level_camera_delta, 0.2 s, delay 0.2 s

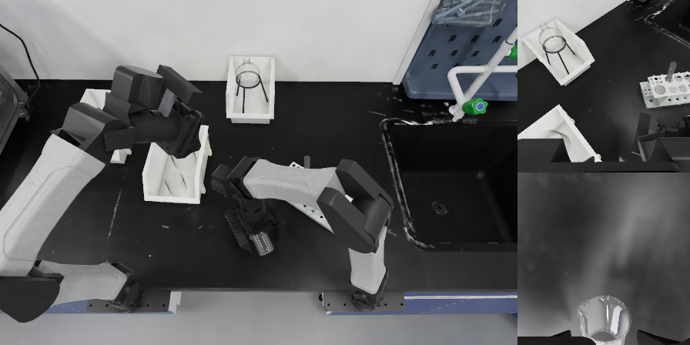R 13 799 263, 7 99 -14, 89 0 45, 74. L -146 557 408, 50 67 54, 72 2 -70, 29. Camera 827, 0 86 52, 100 0 0

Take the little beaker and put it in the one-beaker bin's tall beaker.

R499501501500500501499 L500500500500500500499
